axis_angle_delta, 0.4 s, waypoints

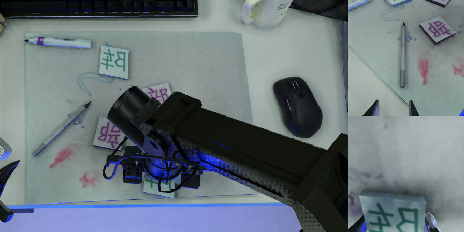R 226 -59 18, 0 0 -100, -6 -100 0, 52. L 237 183 70, 59 -54 -60, -67 -74 1, 27. Camera -2 -1 874, 37 -9 -93, -1 -100 9

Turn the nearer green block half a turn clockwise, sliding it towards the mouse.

right position: 0.9 -8.5 -0.1; rotation: 0.06 -0.99 -0.09 0.3; gripper: 5.2
left position: 0.0 0.0 0.0
